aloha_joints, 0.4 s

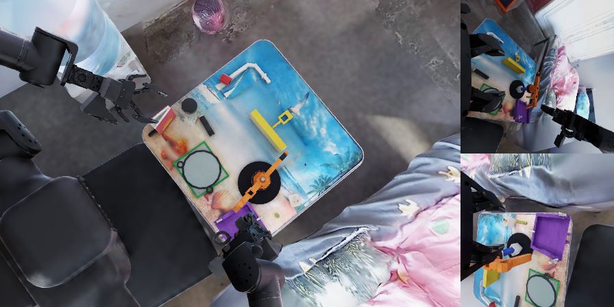R joints -71 -73 102 -128 56 -24 57, 340 -245 210, 33 2 -94, -9 100 -1, 58. L joints -2 106 -42 -142 56 -7 0, 328 169 347, 51 -72 -48, -85 -49 -16, 67. Camera 313 -153 1497, 7 9 -99, 78 -62 0
[-0.040, 1.857, -0.733, -2.483, 0.984, -0.120, -0.008, 0.64, -1.246, -1.279, 1.785, -2.241, 0.971, -0.423, 0.998, 0.56]

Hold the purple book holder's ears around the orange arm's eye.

[-0.040, 1.857, -0.733, -2.483, 0.984, -0.120, -0.008, 0.65, -1.041, -1.407, 1.926, -2.397, 1.361, -0.135, 0.936, 0.59]
